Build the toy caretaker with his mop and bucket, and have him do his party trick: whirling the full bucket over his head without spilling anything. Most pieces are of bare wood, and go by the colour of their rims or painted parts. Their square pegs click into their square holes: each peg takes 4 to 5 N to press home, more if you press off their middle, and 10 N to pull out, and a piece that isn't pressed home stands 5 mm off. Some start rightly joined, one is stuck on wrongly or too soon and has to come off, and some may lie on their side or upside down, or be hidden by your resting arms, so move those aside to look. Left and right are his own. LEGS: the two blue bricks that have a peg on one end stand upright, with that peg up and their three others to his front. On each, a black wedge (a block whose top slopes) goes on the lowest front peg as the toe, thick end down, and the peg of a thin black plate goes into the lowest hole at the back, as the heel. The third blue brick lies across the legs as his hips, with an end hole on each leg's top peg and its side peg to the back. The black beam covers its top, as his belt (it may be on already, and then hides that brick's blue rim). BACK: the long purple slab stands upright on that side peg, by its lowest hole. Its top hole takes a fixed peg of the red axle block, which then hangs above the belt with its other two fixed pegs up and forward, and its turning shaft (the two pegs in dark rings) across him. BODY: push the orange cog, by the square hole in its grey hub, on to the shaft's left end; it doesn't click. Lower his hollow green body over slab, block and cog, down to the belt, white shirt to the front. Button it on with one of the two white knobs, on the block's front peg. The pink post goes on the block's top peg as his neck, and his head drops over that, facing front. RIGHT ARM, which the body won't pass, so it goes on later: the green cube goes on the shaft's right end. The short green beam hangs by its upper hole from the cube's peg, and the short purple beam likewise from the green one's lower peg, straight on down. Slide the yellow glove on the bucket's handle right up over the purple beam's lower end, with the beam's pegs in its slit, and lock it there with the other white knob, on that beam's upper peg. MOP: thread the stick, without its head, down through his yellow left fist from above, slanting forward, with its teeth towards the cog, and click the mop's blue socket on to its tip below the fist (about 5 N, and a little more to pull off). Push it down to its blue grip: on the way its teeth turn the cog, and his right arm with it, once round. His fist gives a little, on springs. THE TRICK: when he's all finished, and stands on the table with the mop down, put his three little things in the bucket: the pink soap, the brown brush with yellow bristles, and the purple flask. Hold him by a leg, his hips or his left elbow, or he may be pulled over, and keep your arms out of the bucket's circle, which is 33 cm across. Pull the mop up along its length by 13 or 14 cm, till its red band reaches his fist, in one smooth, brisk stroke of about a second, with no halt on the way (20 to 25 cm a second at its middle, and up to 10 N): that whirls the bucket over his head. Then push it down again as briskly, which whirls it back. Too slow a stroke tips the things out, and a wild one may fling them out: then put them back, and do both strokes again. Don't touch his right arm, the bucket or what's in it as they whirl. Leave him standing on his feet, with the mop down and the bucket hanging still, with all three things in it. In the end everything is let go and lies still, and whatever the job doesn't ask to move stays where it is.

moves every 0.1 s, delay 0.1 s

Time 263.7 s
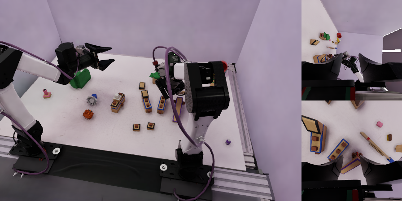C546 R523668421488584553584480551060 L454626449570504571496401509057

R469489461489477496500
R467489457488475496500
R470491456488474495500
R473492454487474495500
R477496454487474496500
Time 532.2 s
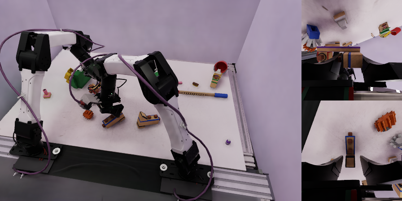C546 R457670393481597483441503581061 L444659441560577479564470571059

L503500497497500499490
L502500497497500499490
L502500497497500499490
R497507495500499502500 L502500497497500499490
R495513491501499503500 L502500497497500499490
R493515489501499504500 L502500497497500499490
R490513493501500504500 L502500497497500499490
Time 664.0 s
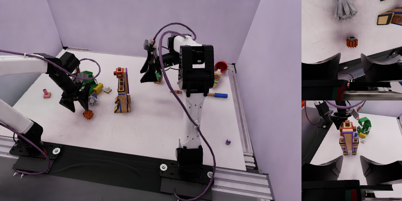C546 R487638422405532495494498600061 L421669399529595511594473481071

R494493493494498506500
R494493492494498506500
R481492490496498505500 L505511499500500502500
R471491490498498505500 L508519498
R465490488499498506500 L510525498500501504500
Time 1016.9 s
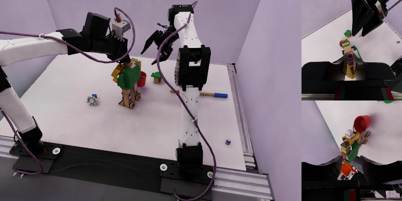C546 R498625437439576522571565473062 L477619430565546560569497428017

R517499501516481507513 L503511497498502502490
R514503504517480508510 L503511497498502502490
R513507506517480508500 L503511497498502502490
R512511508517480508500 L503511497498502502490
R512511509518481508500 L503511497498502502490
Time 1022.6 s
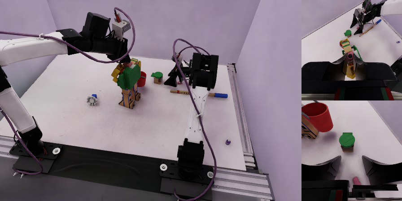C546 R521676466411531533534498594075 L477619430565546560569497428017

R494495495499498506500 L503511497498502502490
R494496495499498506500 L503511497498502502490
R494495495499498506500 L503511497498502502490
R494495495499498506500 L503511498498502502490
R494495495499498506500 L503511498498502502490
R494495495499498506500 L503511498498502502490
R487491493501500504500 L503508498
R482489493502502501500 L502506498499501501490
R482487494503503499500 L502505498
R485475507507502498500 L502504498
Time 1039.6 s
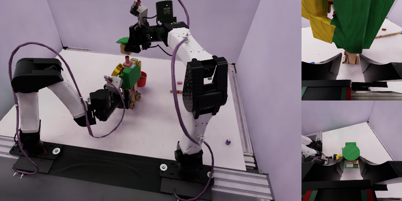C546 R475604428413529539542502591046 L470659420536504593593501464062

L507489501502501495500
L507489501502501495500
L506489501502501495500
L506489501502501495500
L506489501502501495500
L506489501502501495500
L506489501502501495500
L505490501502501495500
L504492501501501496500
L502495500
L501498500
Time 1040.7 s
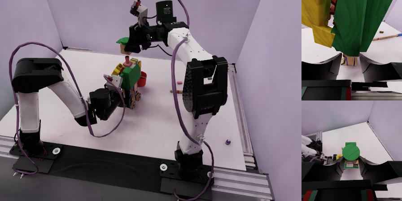C546 R475604428413529539542502591046 L471657420537502593593498463062

L501498500
L501498501
L501498501
L501497500
L500498500
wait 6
L499501501500500501490
L499504502499501503490
L499504502499501503492
L499504502
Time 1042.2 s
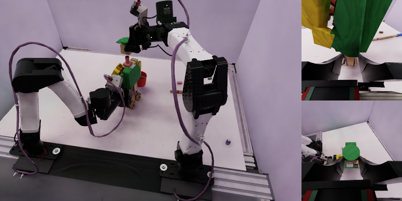C546 R475604428413529539542502591046 L471657421537501593593498463052

L499504500
L499504499
L499504499
L499504499
L499504499
L499504499
L499504499
L499504499
L499504500
L499504499
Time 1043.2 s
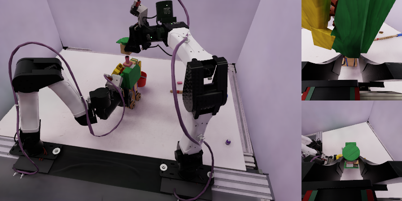C546 R475604428413529539542502591046 L471657421538502593593498462052

L499504499
L499504499
L499504499
L499504499
L499504500
L499504499
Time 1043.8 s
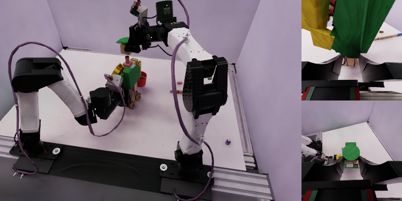C546 R475604428413529539542502591046 L471657421538502593593499462052

L499504499
L499503500
L499503499
L499503499
L499504499
L499503499
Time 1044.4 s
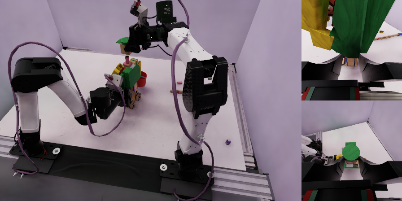C546 R475604428413529539542502591046 L471657421538502593593499462052

L499504499
L499504500
L499503500500500501484
L499503500500500501484
L500503499499500501488
L501503497
L501503498
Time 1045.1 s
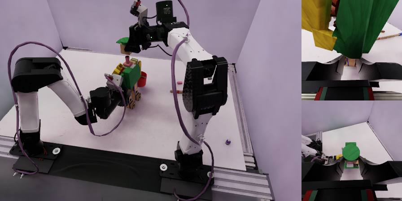C546 R475604428413529539542502591046 L471657422537502593593500463037

L501503498
L501503498499501500483
L501503498499501499483
L500504498499500500486
L499503498499500500489
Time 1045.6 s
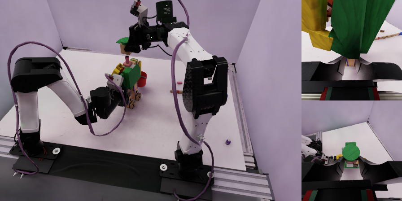C546 R475604428413529539542502591046 L471657422538503593593500462032

L499503498499500499489
L499503498499500499489
L499503498
L499503498
L499503498
L499503498
L499503498
L499503499
L499503499
L498503499
L499503499
L498503499
L498503500
L498503500
L498503499
L499503499
L499503499
L498503500
L498503499
L498503499
L499503499
L498503499
L498503499
L498503499
L498503500
L498503500
L498503500
L499503499
L499503499
R499503499502501500490 L499503499
R498505498503502499490 L498503499
R497507497504503499490 L499503499
R496505499504503499490 L498503500
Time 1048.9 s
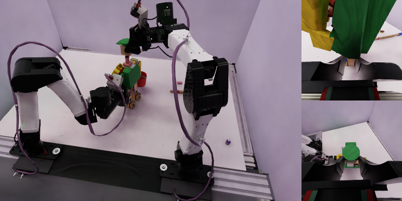C546 R475605427413529540542502591046 L471657422537503593593500463032

R496505501504504499490 L498503500
R497506503504505498490 L498503500
R498506504503505498490 L499503499
R499504504502504499490 L499503499
R500502506502504499490 L499503499
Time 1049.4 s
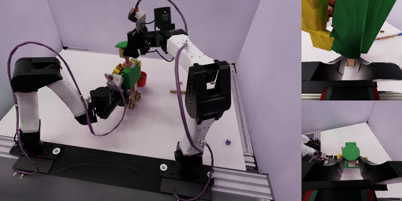C546 R473607425414528542543498590046 L471657422537503593593499463032

R501502506501503499490 L498503499
R501502505500503499490 L498503500
R500502504 L498503500
R500502504500503499490 L498503500
R501502504500503499490 L499503499
R500502504500503499490 L499503499
R500502504 L499503499
R500502504 L499503500
R500502504 L498503500
R500502504 L499503500
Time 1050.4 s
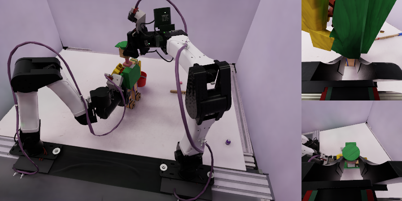C546 R473607426414528543544497590046 L471657422537503593593499463032

R500502503 L499503499
R500502502 L499503499
R500501502 L499503499
L499503500
L499503500
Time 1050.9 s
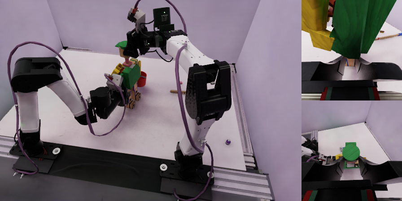C546 R473607427415528545545496589046 L471657422537503593593499463032

L499503500
L499503499
L499503499
R499504501 L500505501
R499507501 L502507503
R499511501 L502506503
R499513501 L503506502
R499511501 L503506501
R499509501 L503506501
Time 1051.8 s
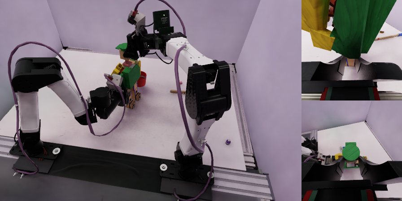C546 R473610427415529544546497589046 L471657422537502593593499463032

R499508501 L503506501
R499510501 L503506501
R500508501 L503506501
R500504501 L503506501
L503506501
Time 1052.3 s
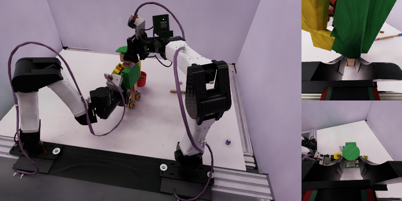C546 R473613427415529544546497589046 L471657422537502593593499463032

L503506501
L503506501
L503506501
L503506501
L503506501
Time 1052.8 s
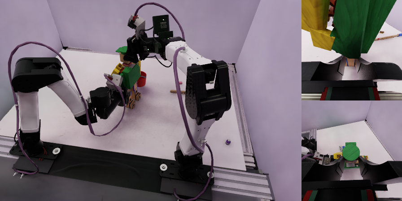C546 R473613427415529545546497589046 L471657422537502593593498463032

L503506501
R500504500 L503506501
R500508500 L503506501
R500509500 L503506501
R500509500 L503507501
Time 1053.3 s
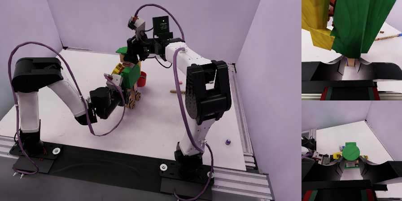C546 R473615427415529545546497589046 L471657422537502593593498463032

R500507501 L503506501
R500505501 L503506501
R500508500 L503506501
R500510501 L503507501
R500510500 L503506501
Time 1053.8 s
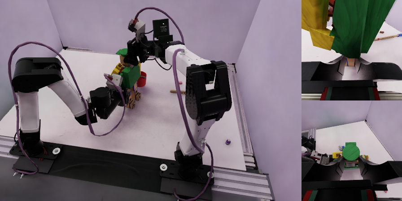C546 R473616427415527545545495589046 L471657422537502593593498463032

R501510501 L503506501
R501510500 L503506501
R501510500497500499490 L503506501
R501510500497500499490 L503506501
R501510500497500499490 L503506501
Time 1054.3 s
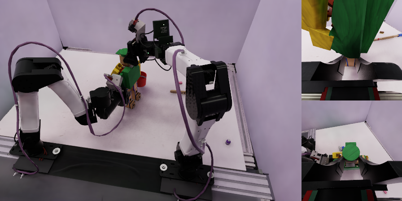C546 R473616427415526545545494589046 L471657422537502593593498463032

R501510500497501498490 L503506501
R501510500497501498490 L503506501
R501510500497501498490 L503506501
R501510500497501498490 L503506501
R501510500497501498490 L503506501
R501511500497501498490 L503506501
R501510500497500498490 L503506501
R501510499497500499490 L503506501
R501510499496500499490 L503506501
R501510500496500499490 L503506501
R501510500496500498490 L503506501
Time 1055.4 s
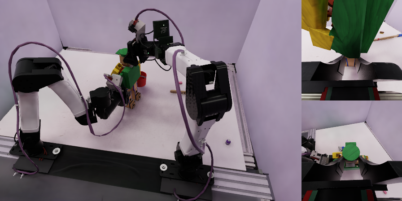C546 R473616427414526545545494589046 L471657422537502593593498463032

R501510500496501498490 L503506501
R501510500496501498490 L503506501
R501510500496501498490 L503506501
R501510500496500498490 L503506501
R501510499496500499490 L503506501
R501510499496500499490 L503506501
R501510499496500499490 L503506501
R501510500496500498490 L503506501
R501505500498500499490 L503506501
R500500500500500500490 L503506501
R500500500500500500517 L503506501
R500500500500500500517 L503506501
R500500500500500500516 L503506501
L503506501
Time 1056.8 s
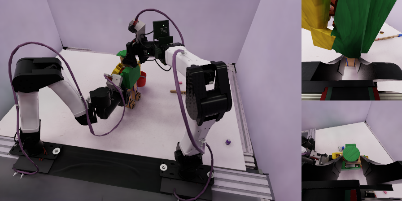C546 R473616427415526545545494589062 L471657422537502593593498463032

L503506501
L503506501
L503506501
R503498498 L503506501
R506497497 L503506501
R511496494 L503506501
R516494490 L503506501
R520492487 L503506501
R523488486 L503506501
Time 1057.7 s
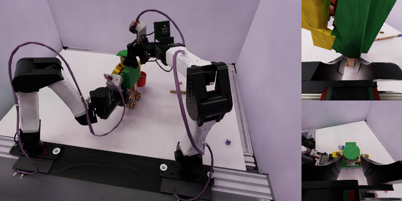C546 R475617426415527545546496589063 L471657422537502593593498463032

R526486485500499501500 L503506501
R528487484498500501500 L503506501
R528487487493503501500 L503506501
R526486489489506501500 L503506501
R523485493487507502500 L503506501
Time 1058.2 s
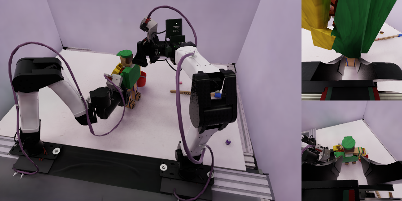C546 R486614423418529548551500586063 L471657422537502593593498463032

R522480496486509503500 L503506501
R523482500485512503477 L503506501
R523488502483513503477 L503506501
R524496507481515503483 L503506501
R525502511480516503500 L503506501
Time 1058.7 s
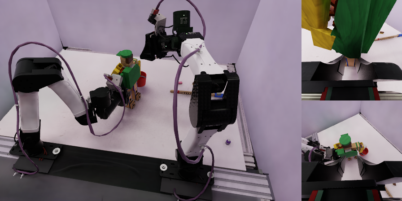C546 R493609423423535553560514579040 L471657422537502593593498463032

R525507514479517504500 L503506501
R525507515479518504500 L503506501
R526506516480519504500 L503506501
R526505516481519504500 L503506501
R527506517481520504500 L503506501
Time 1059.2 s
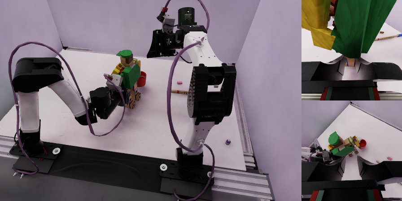C546 R501614428433547557573533560040 L471657422537502593593498463032

R528508517481520504500 L503506501
R529510518481521504500 L503506501
R530511518481521504500 L503506501
R531512517481522505500 L503506501
R531512517481522505500 L503506501
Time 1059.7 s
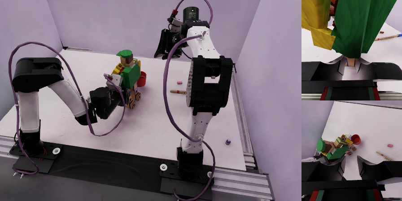C546 R510620435444559559582546532040 L471657422537502593593498463032

R532513516481523505500 L503506501
R532514516482523504500 L503506501
R533515515482523504500 L503506501
R533515514482524504500 L503506501
R534515513482524504500 L503506501
